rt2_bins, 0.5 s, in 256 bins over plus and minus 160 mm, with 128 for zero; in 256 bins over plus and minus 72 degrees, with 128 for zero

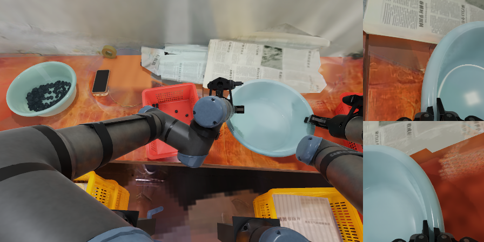R 412 -451 128, 57 18 -80, -14 -94 -31, 8. L 450 -156 129, 50 -33 -80, -14 -94 31, 8. Camera 73 -13 761, 45 5 -89, 5 -100 -3

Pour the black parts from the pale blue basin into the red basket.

0 128 129 122 128 128 128 255 128 129 123 128 128 128 255
